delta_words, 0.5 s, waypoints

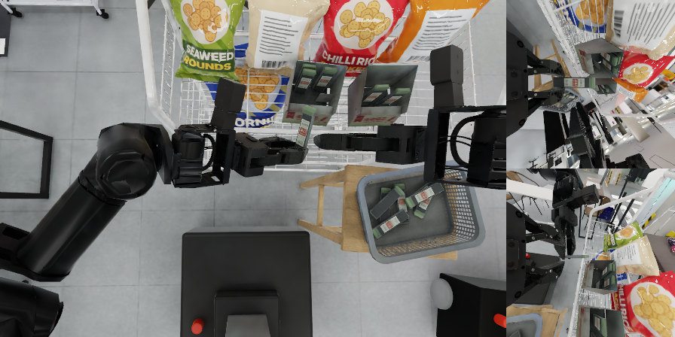R 152 523 112, -59 78 20, 81 57 15, 43. L 115 593 108, 81 55 18, 56 -66 -50, 29. Camera 697, 3 99 11, 100 -3 0

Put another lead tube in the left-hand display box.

R right 11 up 31 away 11 tipnear 17 cw 19 tipright 6 open 1 L left 16 down 12 away 10 tipaway 36 ccw 2 tipleft 33 close 11
